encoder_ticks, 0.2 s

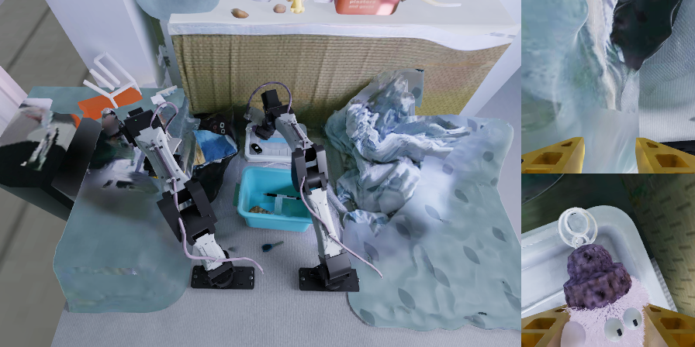R joints 19 153 140 -47 -6 -47, 588 54 47, 44 28 -85, 85 -42 30, 38. L joints 33 98 100 -92 1 39, 254 332 219, 1 0 -100, -10 -100 0, 32. Camera -188 47 994, 51 1 -86, 2 -100 0
2267,3785,3640,1516,1975,1515,38,2421,3162,3190,1000,2057,2487,32

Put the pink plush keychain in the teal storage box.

2268,3794,3673,1494,1975,1516,34,2421,3162,3190,1000,2057,2487,33
